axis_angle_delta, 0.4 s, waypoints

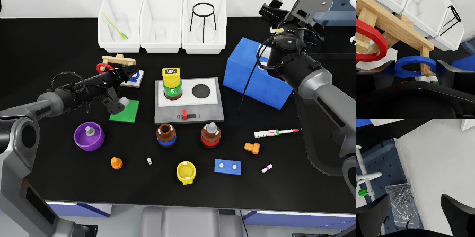R 530 -250 281, 91 -34 -25, 40 87 29, 86. L 491 213 92, 73 -53 -43, -10 -71 70, 64. Camera -9 4 697, 48 6 -87, 4 -100 -4

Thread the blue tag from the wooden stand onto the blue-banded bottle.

right gripper: 8.6
left position: -1.2 0.1 1.5; rotation: -0.90 -0.27 -0.35 0.5; gripper: 2.3
